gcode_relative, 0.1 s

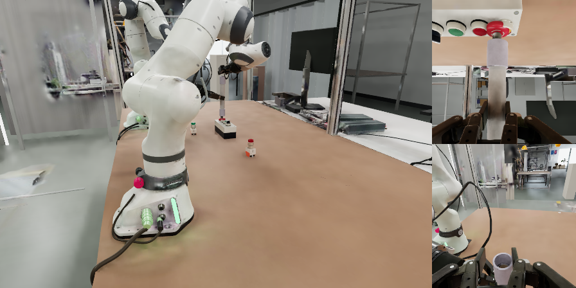R 406 227 338, -27 91 -32, 96 28 -1, 42. L 401 240 201, 95 2 -31, -2 100 0, 27. Camera -50 -1213 454, 26 91 -33, 96 -28 -1

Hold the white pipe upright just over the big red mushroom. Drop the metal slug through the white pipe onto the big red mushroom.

T2 G91 G1 X0.0 Y0.0 Z0.0 A0.0 B0.0 C0.0 S0.5
